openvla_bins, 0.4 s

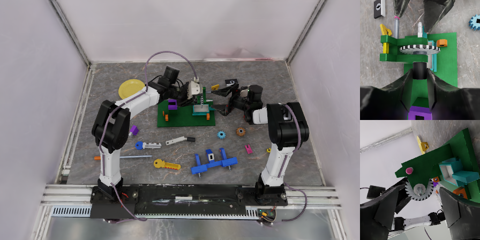R 164 -100 1026, -75 -37 54, 7 77 63, 78. L 61 -91 1016, 83 13 54, 3 96 -28, 24. Camera 962, -3 -48 -88

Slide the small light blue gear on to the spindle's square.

153 131 128 93 172 125 225 128 128 128 128 128 128 42
